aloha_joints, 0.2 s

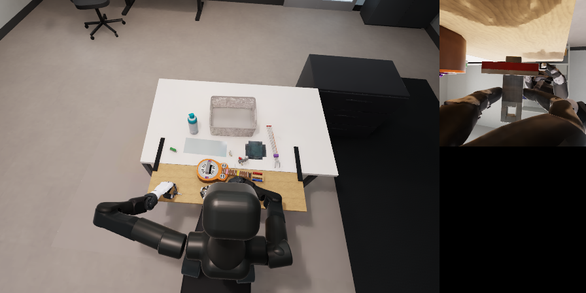R joints -55 -14 71 26 -126 7 -64, 328 147 72, 33 86 -39, -94 35 -2, 21, tips -16 95 167, -16 142 177, -33 104 137, -39 104 115, -53 104 115. L joints -48 80 -99 -19 -19 8 30, 315 309 36, -14 -70 -70, 98 -20 1, 15, tips 42 112 146, 41 157 144, 50 116 106, 63 116 91, 86 113 82. Camera -88 29 1286, 52 3 -86, 8 -100 2
[-0.829, 1.401, -1.729, -0.331, -0.324, 0.138, 0.524, 0.25, 0.042, 0.112, 0.146, 0.041, 0.157, 0.144, 0.050, 0.116, 0.106, 0.063, 0.116, 0.091, 0.086, 0.113, 0.082, -0.961, -0.253, 1.234, 0.446, -2.198, 0.126, -1.125, 0.31, -0.016, 0.095, 0.167, -0.016, 0.142, 0.177, -0.033, 0.104, 0.137, -0.039, 0.104, 0.115, -0.053, 0.104, 0.115]

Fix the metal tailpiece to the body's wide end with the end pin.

[-0.829, 1.401, -1.729, -0.331, -0.325, 0.138, 0.524, 0.03, 0.042, 0.111, 0.146, 0.041, 0.157, 0.144, 0.050, 0.116, 0.106, 0.063, 0.116, 0.091, 0.086, 0.113, 0.082, -0.914, -0.343, 1.190, 0.302, -2.091, 0.077, -1.078, 0.03, -0.016, 0.095, 0.167, -0.016, 0.141, 0.177, -0.033, 0.104, 0.137, -0.039, 0.104, 0.115, -0.053, 0.104, 0.115]
